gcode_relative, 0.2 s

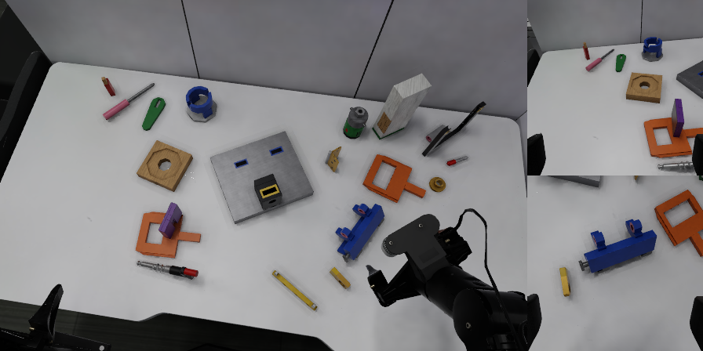R 264 -242 225, 45 20 -87, 62 -77 14, 100. L 115 311 276, 89 2 -46, -2 -100 -7, 100. Camera 101 -46 870, 38 6 -92, 16 -99 0

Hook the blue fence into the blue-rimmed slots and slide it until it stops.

T1 G91 G1 X20.8 Y6.3 Z-20.7 A-1.5 B3.3 C3.7 S99.8
